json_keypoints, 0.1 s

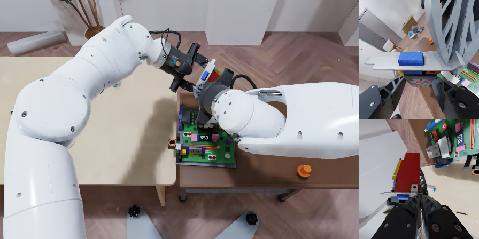R 489 36 301, 74 32 -59, -67 44 -60, 3. L 558 5 254, -4 -82 -57, -67 44 -59, 53. Camera 85 64 814, 51 3 -86, 5 -100 0
{"right": {"points": [400.9, -2.5, 371.9, 497.1, 31.2, 307.6, 481.9, 41.2, 294.1]}, "left": {"points": [562.5, 103.7, 322.4, 533.4, 21.3, 232.5, 582.4, -11.0, 275.6]}}

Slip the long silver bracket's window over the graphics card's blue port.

{"right": {"points": [401.6, -3.1, 370.8, 496.8, 31.0, 305.5, 483.4, 39.9, 293.6]}, "left": {"points": [562.6, 103.5, 322.6, 547.2, 12.2, 244.6, 568.9, -2.1, 263.8]}}
